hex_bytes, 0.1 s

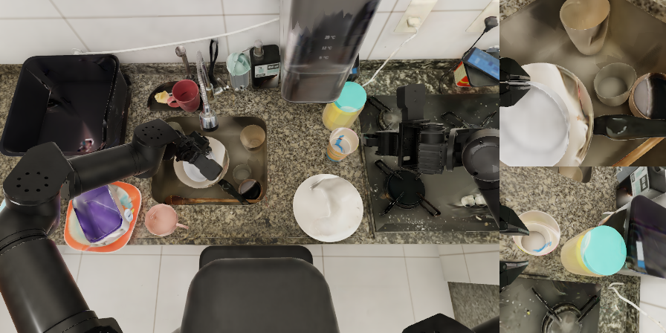R 307 733 331, -19 85 50, 98 13 15, 29. L -165 918 378, 24 92 30, -63 38 -67, 4. Camera 1048, -2 94 33, 100 2 0

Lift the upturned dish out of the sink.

800800800800800800B7D8147FC7C680F7F0806FFF
